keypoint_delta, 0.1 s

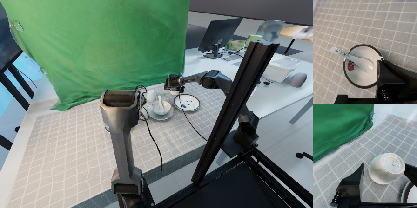R 147 562 860, 28 66 70, 93 -1 -36, 98. L -190 551 517, -49 85 21, 70 23 68, 9. Camera 602, 0 64 77, 100 0 0

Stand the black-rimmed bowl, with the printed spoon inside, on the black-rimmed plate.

R495486484495500503504497501 L518466505500497506510501521
